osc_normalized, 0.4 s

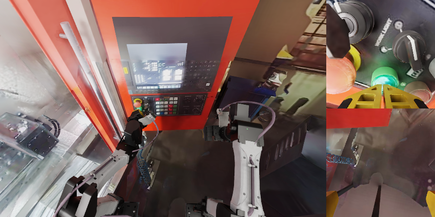R 276 -261 1363, 48 3 -88, 4 -100 -1, 94. L 421 134 1351, 100 7 -3, 1 -47 -88, 0. Camera -69 -20 1936, 66 2 -75, 2 -100 -1

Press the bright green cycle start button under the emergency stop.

[0.000, 0.000, 0.000, 0.000, 0.000, 0.000, -1.00, 0.035, 0.001, -0.004, -0.002, -0.005, -0.001, 1.00]
